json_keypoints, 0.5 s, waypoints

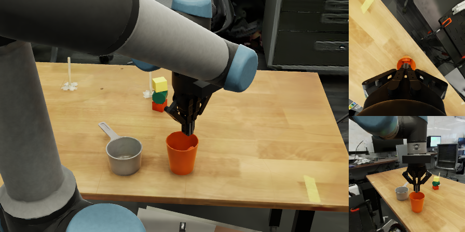R 410 -80 135, 0 0 -100, -77 64 1, 1. Camera -432 -143 757, 81 9 -58, 11 -99 0
{"arm": {"points": [410.7, -80.6, 254.6, 418.5, -86.9, 134.6, 402.1, -73.1, 134.7]}}

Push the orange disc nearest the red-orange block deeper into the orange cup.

{"arm": {"points": [409.7, -82.9, 237.0, 416.8, -89.0, 116.9, 401.5, -76.1, 117.0]}}
